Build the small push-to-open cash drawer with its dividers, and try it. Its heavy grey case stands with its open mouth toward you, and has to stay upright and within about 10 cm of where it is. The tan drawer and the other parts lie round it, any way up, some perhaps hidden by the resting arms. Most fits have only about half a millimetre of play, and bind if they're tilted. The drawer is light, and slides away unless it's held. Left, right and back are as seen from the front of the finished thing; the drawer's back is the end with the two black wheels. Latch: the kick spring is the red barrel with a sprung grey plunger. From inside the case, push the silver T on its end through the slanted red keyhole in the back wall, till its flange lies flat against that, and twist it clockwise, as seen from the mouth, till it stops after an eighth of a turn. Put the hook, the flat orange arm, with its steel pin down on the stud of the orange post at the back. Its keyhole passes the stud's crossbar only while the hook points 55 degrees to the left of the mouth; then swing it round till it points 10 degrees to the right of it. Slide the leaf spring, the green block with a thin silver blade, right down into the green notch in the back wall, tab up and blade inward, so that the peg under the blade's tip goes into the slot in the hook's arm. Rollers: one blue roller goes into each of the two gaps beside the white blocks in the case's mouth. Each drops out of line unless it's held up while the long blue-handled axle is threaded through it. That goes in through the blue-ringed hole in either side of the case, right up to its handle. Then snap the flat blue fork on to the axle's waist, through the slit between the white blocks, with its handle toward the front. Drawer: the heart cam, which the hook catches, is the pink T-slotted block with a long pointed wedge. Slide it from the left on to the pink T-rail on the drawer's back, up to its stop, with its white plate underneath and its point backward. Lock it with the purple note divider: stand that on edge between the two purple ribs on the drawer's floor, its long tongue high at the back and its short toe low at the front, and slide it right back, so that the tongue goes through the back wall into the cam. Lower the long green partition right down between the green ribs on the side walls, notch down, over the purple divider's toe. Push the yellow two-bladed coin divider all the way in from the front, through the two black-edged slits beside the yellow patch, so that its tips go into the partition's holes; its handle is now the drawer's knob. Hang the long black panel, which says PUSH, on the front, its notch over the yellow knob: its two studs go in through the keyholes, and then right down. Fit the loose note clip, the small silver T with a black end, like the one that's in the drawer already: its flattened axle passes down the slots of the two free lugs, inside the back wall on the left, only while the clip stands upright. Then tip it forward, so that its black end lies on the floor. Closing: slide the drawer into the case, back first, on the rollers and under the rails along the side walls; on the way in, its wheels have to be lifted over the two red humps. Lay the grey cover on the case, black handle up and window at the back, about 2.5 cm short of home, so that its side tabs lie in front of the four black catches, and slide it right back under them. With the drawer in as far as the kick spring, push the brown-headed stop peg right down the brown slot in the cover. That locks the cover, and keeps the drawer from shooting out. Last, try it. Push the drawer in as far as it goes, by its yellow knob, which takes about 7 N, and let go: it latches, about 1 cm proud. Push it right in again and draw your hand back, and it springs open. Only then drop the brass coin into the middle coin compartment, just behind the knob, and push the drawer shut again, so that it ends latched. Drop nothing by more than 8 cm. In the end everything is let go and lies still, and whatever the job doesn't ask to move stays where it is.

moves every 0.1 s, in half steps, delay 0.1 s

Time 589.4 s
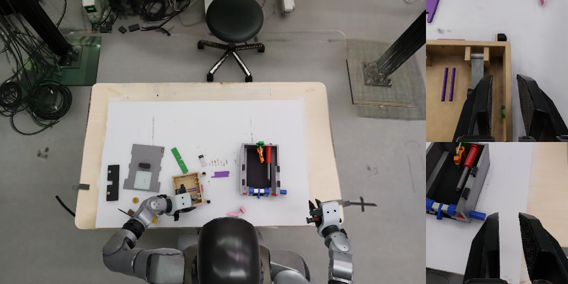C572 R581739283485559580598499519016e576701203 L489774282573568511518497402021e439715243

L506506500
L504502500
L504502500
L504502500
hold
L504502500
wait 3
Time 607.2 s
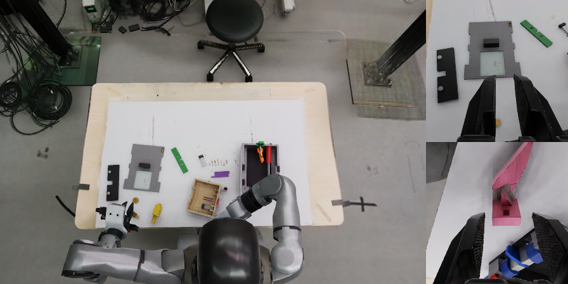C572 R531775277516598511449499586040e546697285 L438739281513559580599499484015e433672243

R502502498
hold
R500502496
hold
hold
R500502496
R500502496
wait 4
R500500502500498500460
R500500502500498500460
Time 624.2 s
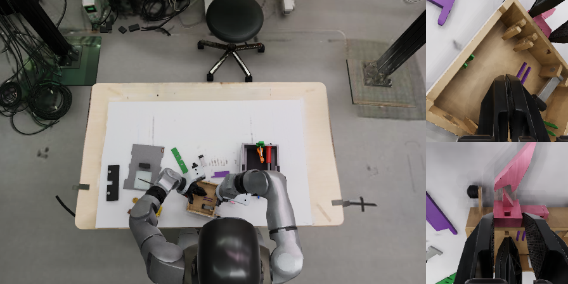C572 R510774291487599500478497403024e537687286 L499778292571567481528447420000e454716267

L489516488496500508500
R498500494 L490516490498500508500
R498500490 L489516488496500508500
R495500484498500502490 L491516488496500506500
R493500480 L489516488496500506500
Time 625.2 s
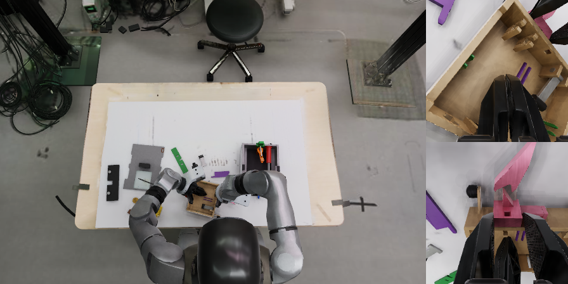C572 R510774290486599502478499402024e537687286 L499778292571568481529447420000e454716267

R495500488 L491516488498500506500
R497500488 L492516490498500508500
R497500488 L492516490498500508500
R498500492 L491516488496500508500
R498500494 L492516490496500506500
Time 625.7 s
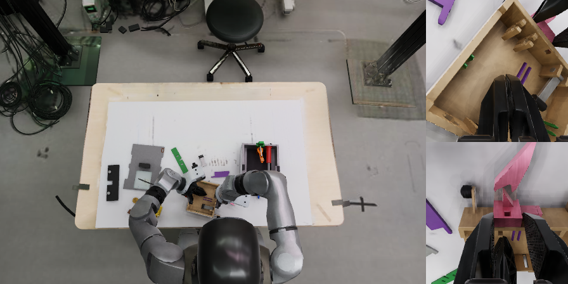C572 R510774289486599501478498402024e538688286 L499778292571568481528447420000e454716267

R498500496 L492516490496500506500
R498500496 L492516490496500506500
R498500496 L492516490498500508500
R498500494 L492516490498500508500
R500500494 L492516490498500508500
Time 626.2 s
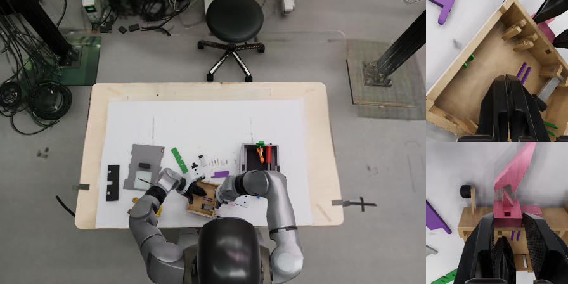C572 R510774289486599501478498402024e538688286 L499778292571568481529447420000e454716267

R500500496 L492516490496500506500
L492516490496500506500
L492516490496500506500
L491516488498500508500
L491516488498500508500
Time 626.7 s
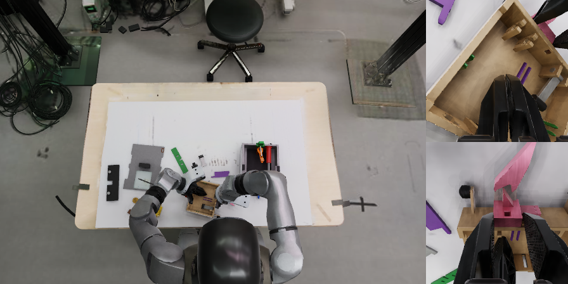C572 R510774289486599500478497403024e538688286 L499778292571567481528447420000e454716267

L492516490498502508500
L492516490496500506500
L492516490496500506500
L492516490496500506500
L492516490496500508500
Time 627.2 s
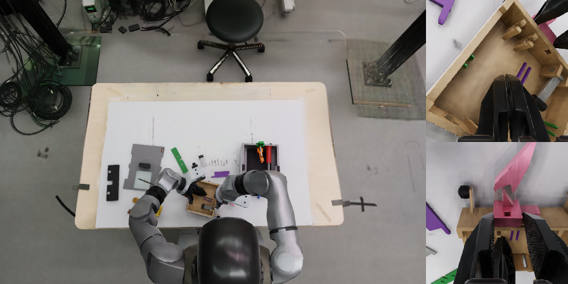C572 R510774289485599500478497403024e538688286 L499778292571568481529447420000e454716267

R500502500500500500514 L492516490498500508500
R500502502500500500505 L491516488498500508500
R500502502 L492516490498502506500
R502500508 L491516488496500506500
R502500508 L492516490496500506500
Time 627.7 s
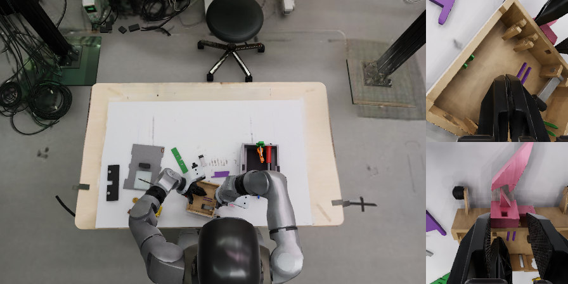C572 R509774288485599498478495403029e538688286 L499778292571568481529447420000e454716267

R502502508 L492516490498500508500
R502502506 L492516490498500508500
R502500506 L492516490498500508500
R502500508 L491516488496500506500
R502500506 L491516488496500506500
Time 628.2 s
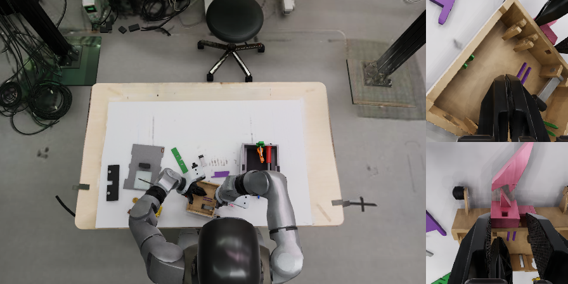C572 R509774288485599498478495403029e538688286 L499778292571568481529447420000e454716267

R502500506 L492516490496500506500
R502500506 L492516490496500506500
R502500506 L492516490496500508500
R502500506 L491516488498500508500
R502500506 L494516490498502508500
R502500506 L492516490498502506500
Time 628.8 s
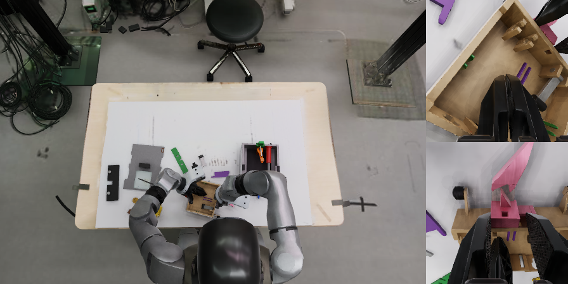C572 R509774288485599498478495403029e538688286 L499778292571568481529447420000e454716267

R502500506 L491516488496500506500
R500500504 L492516490498500506500
L492516490498500508500
R502500504 L491516488498500508500
R500500504 L491516488496500508500
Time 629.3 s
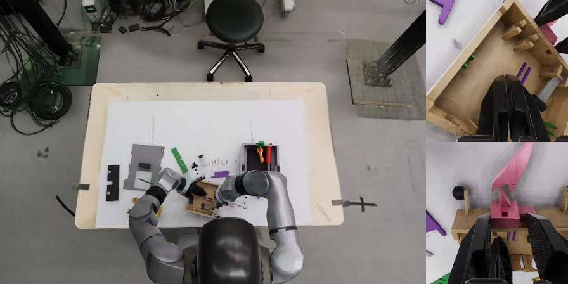C572 R509774288485599498478495403029e538688286 L499778292571568481529447420000e454716267

L492516490496500506500
R502500504 L492516490496500506500
R500500504 L492516490496500506500
R500500504 L491516488496500506500
R502500504 L492516490498500506500
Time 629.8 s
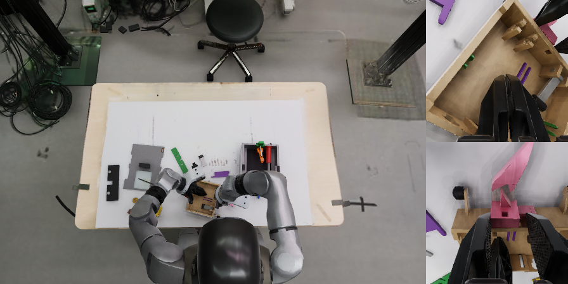C572 R509774288485599498478495403029e538688286 L499778292571568481529447420000e454716267

R500498498 L492516490498500508500
R498496492 L492516490498500508500
R497496488 L491516488496500508500
R495496484 L492516490496500506500
R497496486500500498500 L492516490496500506500
R497496486 L492516490498500506500
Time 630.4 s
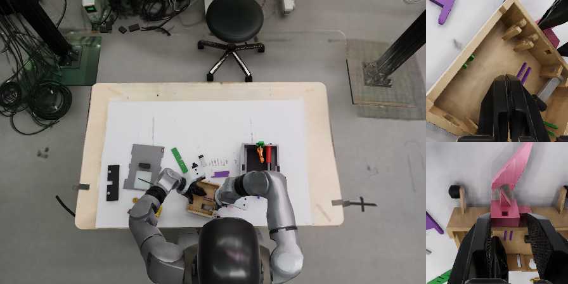C572 R509774286485599500478497403029e538688286 L499778292571568481529447420000e454716267

R497496484 L491516488498500506500
R497496486500502498500 L491516488498500506500
R500496492 L492516490496500508500
R500496496 L492516490496500508500
R500498496 L491516488496500508500
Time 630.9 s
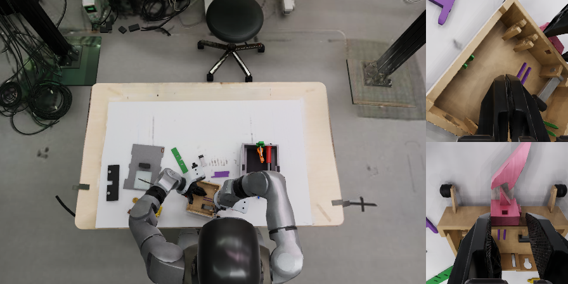C572 R508773285486599501477498403029e537688286 L499778292571568481529447420000e454716267

R500498496 L492516490498500506500
R500498496 L492516490498500506500
R500498496 L492516490496500506500
R500498496 L492516490496500506500
R500498496 L492516490496500508500
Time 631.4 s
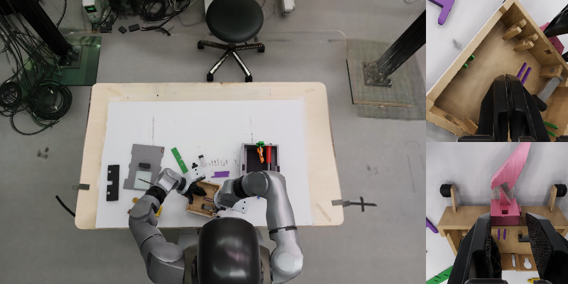C572 R508773284486599501477498403029e537688286 L499778292571568481528447420000e454716267

L492516490498500508500
L492516490498500508500
L492516490498500506500
L492516490498500506500
L492516490498500506500
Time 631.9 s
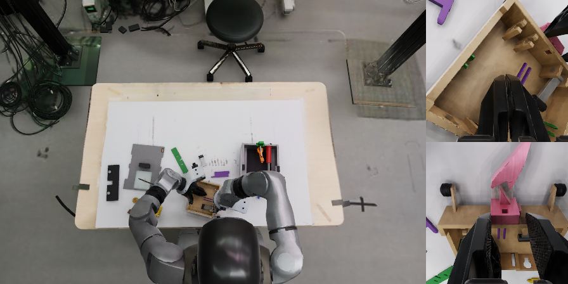C572 R508773284486599501477498403029e537688286 L499778292571568481529447420000e454716267

L490516490496500508500
L492516490496500508500
L492516490496500508500
L492516492498500506500
L492516490498500506500
L492516490498500508500
L492516492498500508500
R502488502 L494500494498500504500
